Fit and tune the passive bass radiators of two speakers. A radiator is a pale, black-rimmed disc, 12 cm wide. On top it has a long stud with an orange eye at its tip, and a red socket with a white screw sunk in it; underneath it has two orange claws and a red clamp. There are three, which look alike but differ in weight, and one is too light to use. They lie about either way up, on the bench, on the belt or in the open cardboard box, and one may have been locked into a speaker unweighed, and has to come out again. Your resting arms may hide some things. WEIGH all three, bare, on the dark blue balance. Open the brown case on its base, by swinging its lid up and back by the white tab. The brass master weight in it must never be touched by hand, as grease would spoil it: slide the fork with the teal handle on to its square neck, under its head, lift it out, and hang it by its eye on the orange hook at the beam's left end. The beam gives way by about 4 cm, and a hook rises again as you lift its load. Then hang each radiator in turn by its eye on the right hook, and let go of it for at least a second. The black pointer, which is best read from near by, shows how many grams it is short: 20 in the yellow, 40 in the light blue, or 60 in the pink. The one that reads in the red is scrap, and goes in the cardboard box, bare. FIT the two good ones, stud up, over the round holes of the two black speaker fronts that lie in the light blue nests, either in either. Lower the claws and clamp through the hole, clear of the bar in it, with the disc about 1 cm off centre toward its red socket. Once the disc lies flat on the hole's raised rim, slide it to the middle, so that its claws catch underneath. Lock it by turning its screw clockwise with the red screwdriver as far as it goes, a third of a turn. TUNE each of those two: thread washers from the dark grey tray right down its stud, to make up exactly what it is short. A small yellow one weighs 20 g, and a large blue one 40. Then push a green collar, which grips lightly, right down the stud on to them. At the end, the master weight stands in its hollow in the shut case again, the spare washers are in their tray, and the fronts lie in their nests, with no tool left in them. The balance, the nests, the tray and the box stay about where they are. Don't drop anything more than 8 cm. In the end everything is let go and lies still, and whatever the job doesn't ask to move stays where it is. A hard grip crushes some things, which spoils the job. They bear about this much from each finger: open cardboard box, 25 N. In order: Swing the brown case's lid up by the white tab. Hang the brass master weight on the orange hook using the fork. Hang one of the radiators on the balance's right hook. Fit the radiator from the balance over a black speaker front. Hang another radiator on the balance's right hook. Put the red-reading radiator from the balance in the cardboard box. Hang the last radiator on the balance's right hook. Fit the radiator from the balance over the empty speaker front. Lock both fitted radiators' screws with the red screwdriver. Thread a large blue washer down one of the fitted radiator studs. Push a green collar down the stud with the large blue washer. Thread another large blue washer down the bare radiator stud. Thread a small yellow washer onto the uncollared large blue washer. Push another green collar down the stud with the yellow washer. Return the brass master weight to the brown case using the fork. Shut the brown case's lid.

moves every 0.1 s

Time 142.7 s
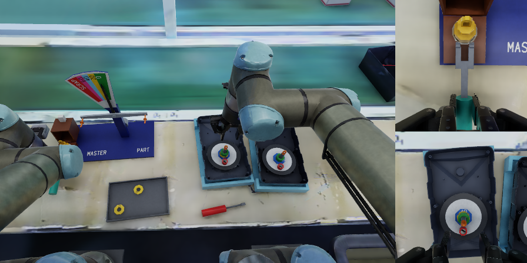C558 R530660347500600500600500501043 L389692328499600500600501509023

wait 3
L490500492500498500490
L481500485500496500490
L464500471500494500490
L456501464500493500490
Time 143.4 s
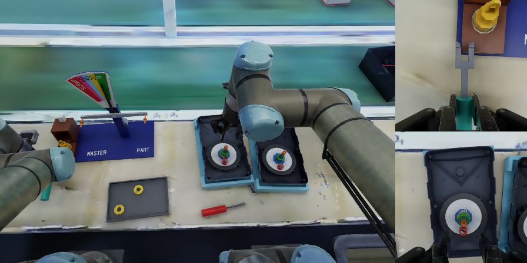C558 R530660347500600500600500501043 L381692321499600500599501514023

L451502461500493500490
L455502464500493500490
L471511477500496500490
L484519488
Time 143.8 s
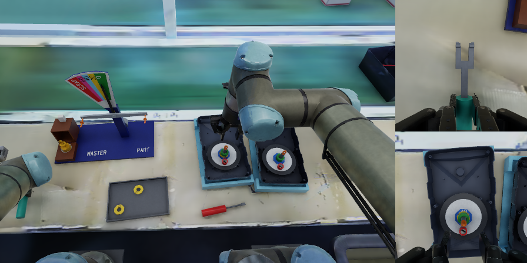C558 R530660347500600500600500501043 L368693309499600500598501521023

L496521498
L498516499
L500508500500499500520
L500504499500499500520
